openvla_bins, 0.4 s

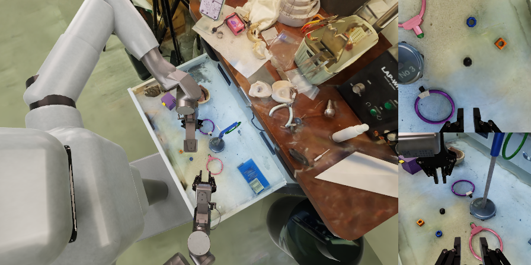R 24 164 799, 8 -71 70, 100 9 -3, 26. L -28 -16 891, 1 35 94, -100 2 1, 13. Camera 924, 0 -25 -97

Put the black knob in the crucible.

128 128 128 128 128 128 94 129 144 126 140 128 132 46
